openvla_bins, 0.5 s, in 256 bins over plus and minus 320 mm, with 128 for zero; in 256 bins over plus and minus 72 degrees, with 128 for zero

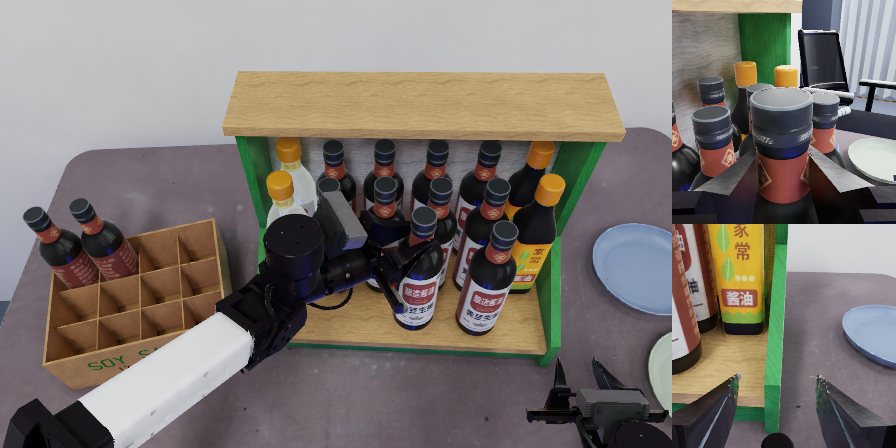R 342 202 749, 5 -62 79, 100 0 -6, 46. L 110 16 681, 91 -32 27, 42 71 -57, 28. Camera 871, -5 -60 -80

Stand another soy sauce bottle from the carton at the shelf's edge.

128 128 128 128 128 128 134 136 131 137 128 132 133 28
